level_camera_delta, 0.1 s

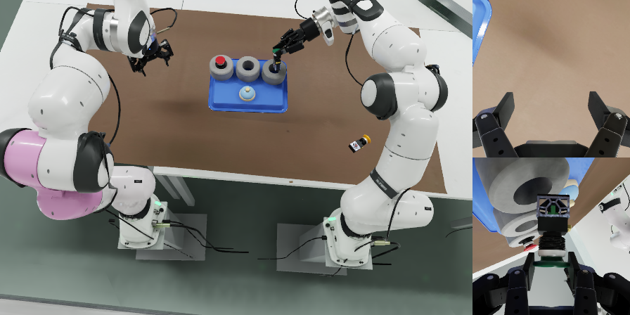R 166 955 802, -83 44 -34, 13 -43 -89, 40. L -281 905 675, 0 100 0, -88 0 -48, 84. Camera 1117, 1 94 35, 100 -1 0

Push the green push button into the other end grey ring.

R497498502502500502460 L500500500500500500501
